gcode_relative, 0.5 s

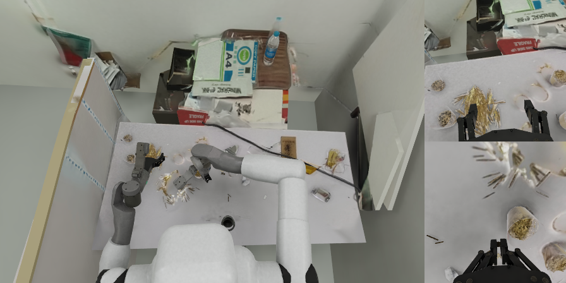R 393 1 83, -1 1 -100, 83 56 0, 6. L 469 215 198, 80 -14 -59, -16 -99 1, 72. Camera 74 -16 1253, 39 -2 -92, -4 -100 1

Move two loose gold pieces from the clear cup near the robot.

T1 G91 G1 X-48.3 Y-37.7 Z-19.4 A-0.2 B-0.2 C-2.2 S0.0
